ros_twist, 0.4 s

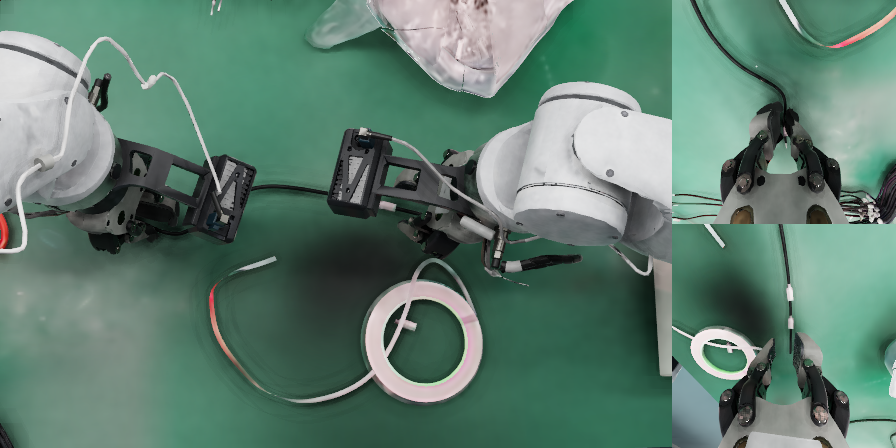R 343 -9 39, 7 29 -96, 97 -26 0, 24. L 336 238 13, -9 -31 -95, -96 29 0, 3. Camera 155 189 866, 21 -15 -97, -2 -99 15

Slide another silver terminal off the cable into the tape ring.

right_twist: {linear: {x: 0.015, y: 0.000, z: -0.004}, angular: {x: 0.00, y: -0.02, z: 0.01}}
right_gripper: {position: 0.024}
left_twist: {linear: {x: 0.000, y: 0.000, z: 0.000}, angular: {x: 0.00, y: 0.00, z: 0.00}}
left_gripper: {position: 0.000}
